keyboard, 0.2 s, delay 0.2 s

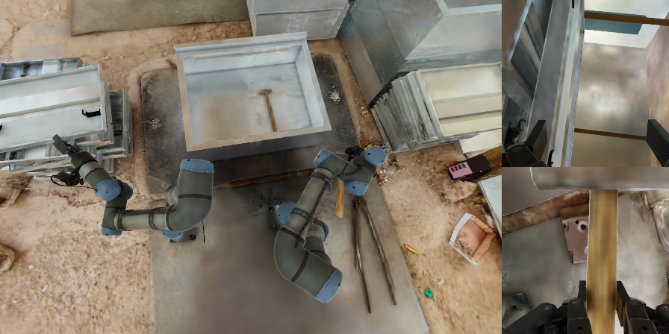R 513 1112 317, -1 100 1, 99 1 -15, 27. L -699 906 391, -73 6 68, -12 -99 -3, 88. Camera 1374, 5 95 31, 100 -5 0

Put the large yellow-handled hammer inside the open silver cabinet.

R> a39 r18 w48 q3 x27
